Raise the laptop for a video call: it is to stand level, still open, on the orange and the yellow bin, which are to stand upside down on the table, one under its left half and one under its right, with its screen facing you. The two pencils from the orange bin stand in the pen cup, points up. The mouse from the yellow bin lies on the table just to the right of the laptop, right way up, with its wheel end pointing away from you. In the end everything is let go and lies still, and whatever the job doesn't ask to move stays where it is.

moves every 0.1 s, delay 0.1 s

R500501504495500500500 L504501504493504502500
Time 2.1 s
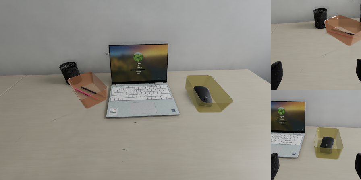C540 R567544279491521597600499510100 L417552276489531594599506509100

R501501508490501499500 L508501508486507504500
R502501512487502499500 L511500511481510506500
R503501513486502499500 L511497512481511507500
R503502514485502499500 L513498514481512509495
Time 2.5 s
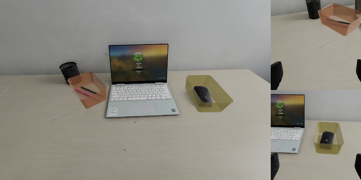C540 R567544281491531595600500509100 L420553278495545589599511500100

R502502515485502499500 L514500515482514510495
R502503517485502499500 L515501516484515511495
R503503518485503499500 L515501517484516511500
R503504519485503500495 L516501518485517512500
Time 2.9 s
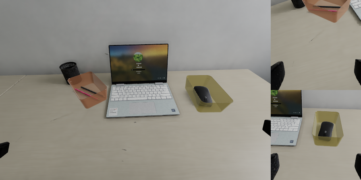C540 R568544286493546589600500507100 L424553282502562578596520482094

R504504519485503500495 L518501518486517511500
R504505521485503499495 L519502519487517511495
R504506522484503499500 L519502520487517512495
R503507524484503500500 L518502522488518513495
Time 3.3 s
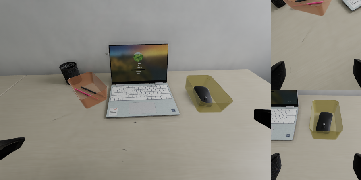C540 R568545293496560580600501505094 L430553288507575566588527460091

R504508525485503500500 L517502523489519513500
R505509527485504500500 L517503524490519513495
R505510528485504500500 L518504525491520513500
R505510530485504500494 L518504527491519513495
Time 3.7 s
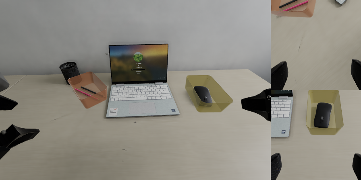C540 R569547301499572569600501501093 L435554296508583555572533439085

R505511532485504501494 L516505528491520514500
R505512534485504501494 L515504530492520514494
R505512535485504501500 L513505531492520514500
R505514535486504501500 L510506533493520514494
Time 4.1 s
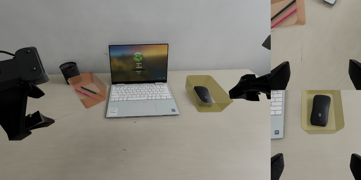C540 R570551313501583556600500498086 L440556305506589544552535422079

R505515534487504501500 L508506535493520514500
R505516534487504501495 L506507537493521514493
R505517534487505502495 L504508539493521515495
R505518534488505502495 L502511540493521514493
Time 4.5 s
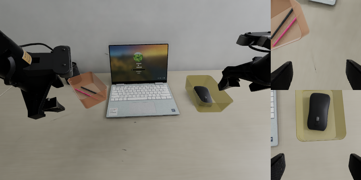C540 R571555325503590544600500494082 L443558317502593537528535410071

R505520533489505502500 L501512541493521514495
R505521531490504502500 L500514541493520513493
R505521530491504502500 L499516541493520513495
R504515520493503501500 L497512528495514509500
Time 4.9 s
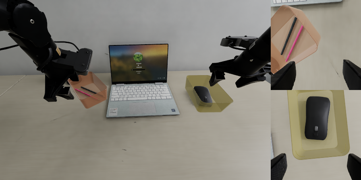C540 R573561337503594533600500490079 L445562331497595530500530405062

R503515519493503501494 L497513528495514509495
R503516521493503501494 L497514532495514509495
R504515518494503501500 L497513529496513508500
R504516518495503502500 L496516530496514508495
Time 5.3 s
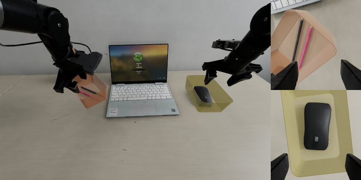C540 R573566345503596527599500488074 L445566342493596527481525405057

R504516518495503502500 L496516531496514508495
R504516518496503502500 L496515531497513508500
R503514515496502501500 L495514526497511507494
R503512511496502501500 L495512521498509506494
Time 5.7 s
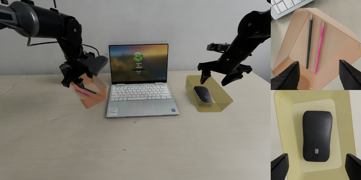C540 R574571351503597524599501486074 L446571353490596526465521409052

R503509509497502501500 L495510517498507505500
R503508507497502501500 L496508514498506504500
R503507505497502501500 L496506511498505503500
R502506504498502501500 L495506509499504503500
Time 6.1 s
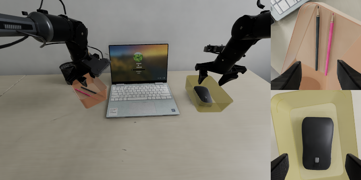C540 R574573355503598522599500486074 L446574359489596526456519412048

R502506503 L495505508499503503500
R502505503 L496505508499503503500
R502505503498501501500 L496505508499503503500
R503505502 L496505506499502502500
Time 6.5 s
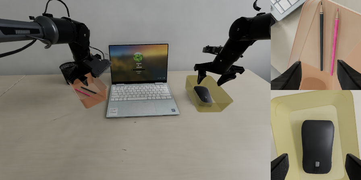C540 R574575356503598521599501485074 L445575362488596527452518414048

R502504501 L496504503
R502503499 L495502501
R502502499 L495501500
R502502499 L496501500
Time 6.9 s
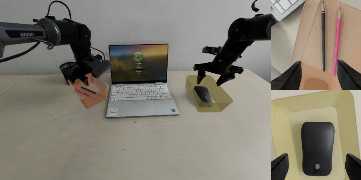C540 R574575357503598521599501485074 L445576363488596527450517415048

R502502499 L497501500
R502502499 L498501500
hold
hold
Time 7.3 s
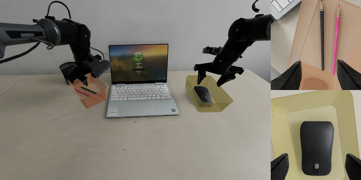C540 R575576357502598520599501484074 L444576363487596526451516415048

hold
hold
R499513500497500500500 L500514498496500499500
R498526499494500500500 L500528496493500498500
R498534499492500500500 L500539493490500497500
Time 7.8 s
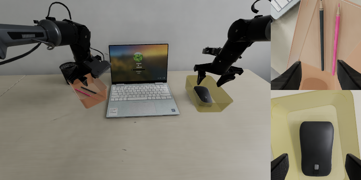C540 R575577357502598518599501484074 L444578363486596525450515414048

R498537498491500500500 L501543491489500496500
R498530499494500500500 L503535493491500496500
R498523499496500500500 L503527496494499496500
R498516500 L504519498497499497500
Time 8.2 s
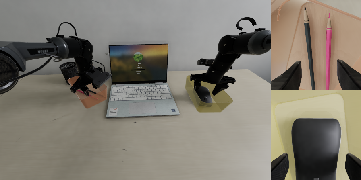C540 R575589356502600509599500484074 L443591361488598514451506413048

R498513501 L504515499
R498507502 L504509500
R498503503 L504505500
R498503503502500500495 L504503501501500498495
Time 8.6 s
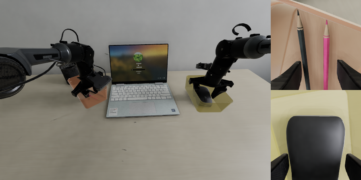C540 R575592356502600507599499484074 L443595360489599511451504413048

R498503503502500500495 L504503500501500498495
R498502502502500500492 L503503499500500499492
R498502500501500500492 L502502499500500499492
R498501500500500500492 L502502499500500499492
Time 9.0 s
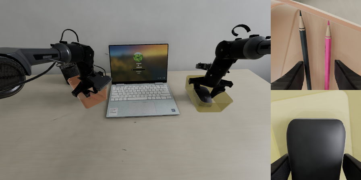C540 R575593356502600508599500484065 L443595360490599512451505413039

R500500500500500500492 L500500500500500500492
R500500500500500500492 L500500500500500500492
R500500500500500500495 L500500500500500500492
R500500500500500500506 L500500500500500500492
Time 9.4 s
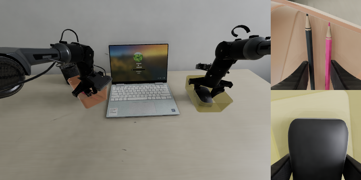C540 R575593356502600509599500483062 L444596360490599512451506413028

L499500500500500500492
L499500500500500500492
L499500499500500501492
L500501499499500501493
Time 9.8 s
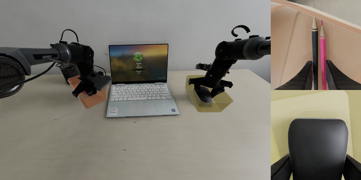C540 R575593356502600509599500483062 L444596360490599512451506413016

L500501499499500501494
R500487500 L500489499502501500495
R500475499 L500477500504500500495
R500462499503500500500 L500463500507500499495
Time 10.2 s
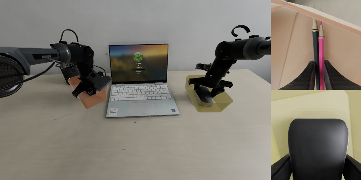C540 R575593356502600508599500483062 L444595360490599512451506413011

R500450500506500500500 L500451502510500499506
R500442501509500500500 L500443504512500499500
R500441500510500500500 L500441504512500499500
R500460498506500500500 L499457503509500499500
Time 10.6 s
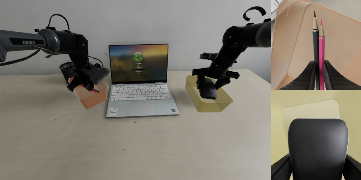C540 R575580357502599515599501483062 L444583359493598520451514414011

R500477498503500500500 L499474502506500500500
R499490497 L499488502503500501500
R499495497 L499493501
R500494497 L498492502
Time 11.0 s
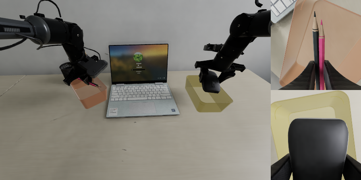C540 R575573357502598519599501483062 L444576360494597525451519415011

R500494498 L498492502
R500494498 L499493502
R500495499 L499493501
R500497500 L500494501
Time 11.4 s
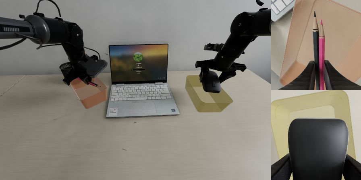C540 R575572357502598519599501483062 L443576360493596525451519415011

L501496501
L501498500
hold
hold
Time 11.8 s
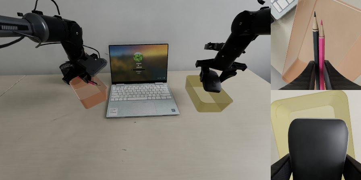C540 R575572356502598519599501483062 L443574360493596527451520415011

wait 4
R498500491499492497500 L497496503501497496500
R496500481498484495500 L495491505502494493500
R495500474497478493500 L493487507503491490500
R494499475498476492500 L491486508503490488500
R495499476499475491500 L490486508503489488500
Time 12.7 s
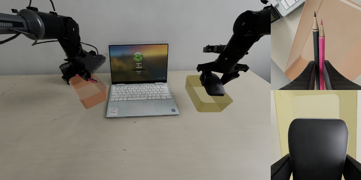C540 R573571349502599515600498498062 L443572362497596528457524413012

R497499476499475491500 L490487508503490488500
R497500476499475491500 L491487508503490488500
R497500476499475492500 L491487509504490487500
R497501477499474492500 L492486510504490487500
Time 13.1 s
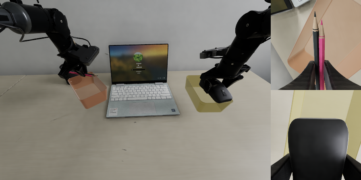C540 R571571340505599513597492524062 L440568364505595531469531410012

R497501477499474492500 L492485511505489487500
R497501477499474492500 L491485512505489487500
R497501477499474492500 L491485512505490487500
R497501477499474493500 L491486512505490487500
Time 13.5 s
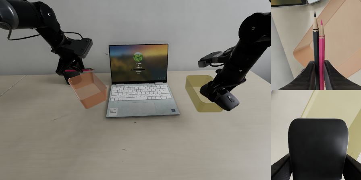C540 R570571331508599512586487550062 L437564366513593535483537408012

R497501477499474493500 L491486512505490487500
R497501477499474493500 L491485513505490487500
R497501477499474493500 L490485513505490487500
R497502478499474493500 L490486513505489487500
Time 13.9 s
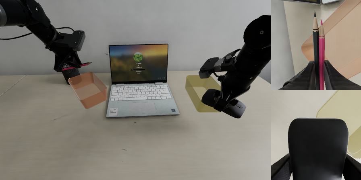C540 R568570323510599512568484572062 L435560369520590539497541409012

R497502478499474493500 L490487513505489487500
R497502478500474493500 L490487513505490486500
R497502478500474494500 L489486513505490486500
R497502478500473494500 L488486513505490486500
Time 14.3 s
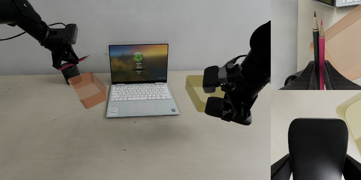C540 R566570314512598513545483587062 L432556371527585545512543411012

R497503479499473494500 L488488514504490487500
R497504479499473494500 L489489514504490487500
R497504479499474494500 L489491514504489486500
R497505479499474494500 L489496513503490486500
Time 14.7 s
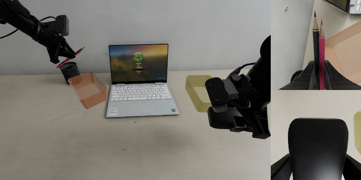C540 R565570306513598515519483597062 L430551375533579551525545414012

R496506479499474493500 L488498513502490486500
R497507480499474493500 L487499513502490486500
R497508480499474494500 L487498514502490485500
R497508480498473494500 L486498514502490485500
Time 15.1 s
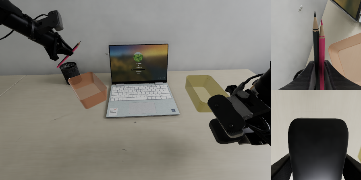C540 R563572299514598516491485598062 L427549377539573556539542418012

R497508480498473494500 L486497514502490485500
R497508480498473494500 L486498514502490486500
R497509480498474494500 L486498514502490486500
R497510481498474494500 L486498514502490485500
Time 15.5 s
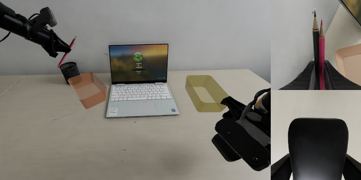C540 R562573291514597517464489592062 L424547381543567561551537423012

R497510481498474495500 L486498514502490485500
R497510481498473495500 L485498514502490485500
R497510481497473495500 L485498514502490485500
R497511482497473494500 L485498514502490485500
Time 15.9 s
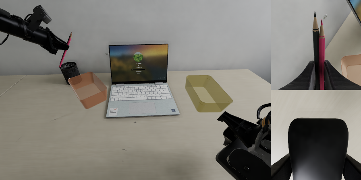C540 R561576284514597518440494579062 L421545384547559566562531428012

R497511482497473494500 L484499514502490485500
R497511482497473494500 L484499514502490485500
R497510482497474495500 L484500514502491485500
R498510483497474495500 L483500514502491485500
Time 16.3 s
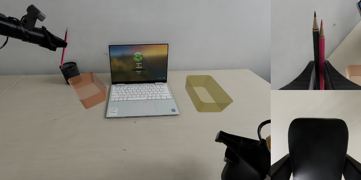C540 R559579278514597518420500560062 L419543387549551571572522434012

R498510483497474495500 L483500514502491485500
R499508489498481496500 L486501511501492489500
R499507490499483496500 L487502510501493490500
R499507491499483496500 L487502509501494490500
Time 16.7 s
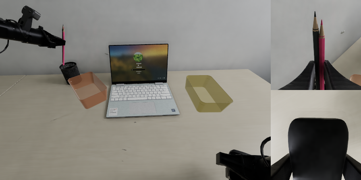C540 R558581273513598518408505540062 L416542390550543575578514439012

R500507490498483496500 L487503509501494490500
R501506493499487497500 L488504507500494492500
R500506494499488497500 L488504507500494492500
R500506493499488497500 L488503508501494492500
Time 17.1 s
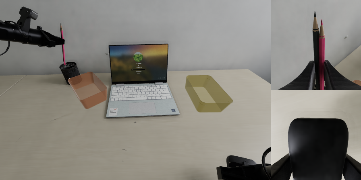C540 R558582270513597518404508526062 L414541392551539577581509442012

R500506492498487497500 L487504508501494492500
R501506492498486497500 L486504508501494492500
R501505494499489497500 L487504507500495493500
R501504496499492498500 L489504505500496495500
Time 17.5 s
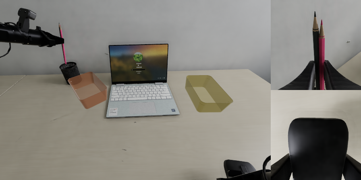C540 R557583268512598519402509515062 L413541393551535579583504445012

R502503498500495498500 L491504504500497496500
R502503499500496499500 L492505503500497497500
R502503499500497499500 L492505503500497498500
R502503499 L492506503499497498500
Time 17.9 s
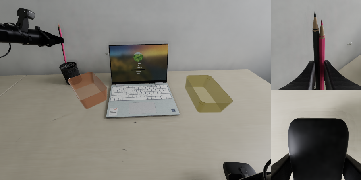C540 R557584268512597519401510512062 L413541394550534579584502446012

R502502500 L493506502
L495504502
L498501501
hold
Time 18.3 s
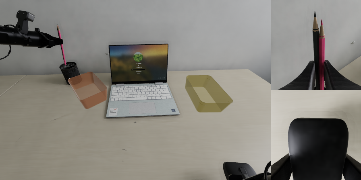C540 R557584268512597520401510510062 L411543394549534580585501448012

hold
hold
R500505499 L500513500
R500510499 L500526499
R500513499 L499539499
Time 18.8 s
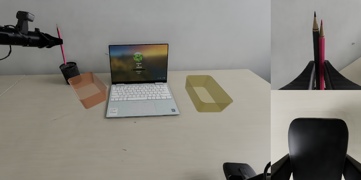C540 R557585267512597519401511509062 L411543394549533581586500448012

R499513500 L498546498
R499509501 L498534498
R500507500 L498529498
R500507500 L499524498
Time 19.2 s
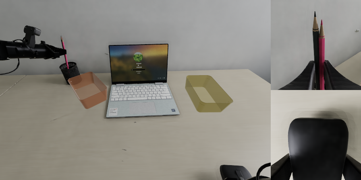C540 R557589267512597519401510508062 L410555394548533581586500449012

R500507500 L500524498
R500505500 L500520498
R500504500 L500519498
R501504499 L500516498
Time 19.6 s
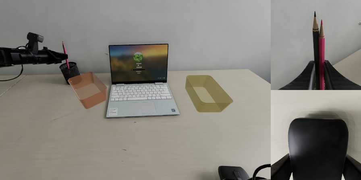C540 R557590268512597519401510508062 L410561394548533581586500449012

R501505499 L500516498
R501505499 L500514497
R502505498 L500514497
R502506497 L500514497
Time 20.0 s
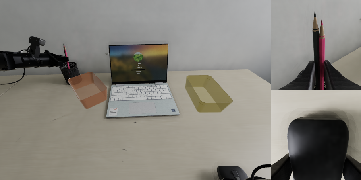C540 R557591268512597520401511508063 L409564394548533581586501449012

R502506497 L500514498
R502506496 L501513498
R502506496 L501511497
R502505496 L501508497
